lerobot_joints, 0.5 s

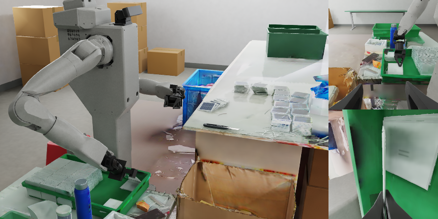R joints 33 -70 26 111 -95 -33 7, 188 -251 -176, 3 70 -71, -6 -71 -70, 2. L joints -28 34 4 -120 28 1 77, 297 149 77, -1 -100 -8, -100 1 1, 53. Camera 912 -1659 753, -32 88 -34, 94 34 0
{"right_j1.pos": 32.8, "right_j2.pos": -70.0, "right_j3.pos": 26.3, "right_j4.pos": 111.5, "right_j5.pos": -94.7, "right_j6.pos": -32.8, "right_j7.pos": 7.0, "right_grip.pos": 3, "left_j1.pos": -27.7, "left_j2.pos": 34.3, "left_j3.pos": 4.3, "left_j4.pos": -120.0, "left_j5.pos": 27.5, "left_j6.pos": 1.0, "left_j7.pos": 77.3, "left_grip.pos": 59}

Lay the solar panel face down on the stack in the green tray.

{"right_j1.pos": 31.6, "right_j2.pos": -68.7, "right_j3.pos": 26.8, "right_j4.pos": 109.7, "right_j5.pos": -92.8, "right_j6.pos": -32.9, "right_j7.pos": 8.5, "right_grip.pos": 30, "left_j1.pos": -27.7, "left_j2.pos": 34.3, "left_j3.pos": 4.3, "left_j4.pos": -120.0, "left_j5.pos": 27.5, "left_j6.pos": 1.0, "left_j7.pos": 77.3, "left_grip.pos": 60}
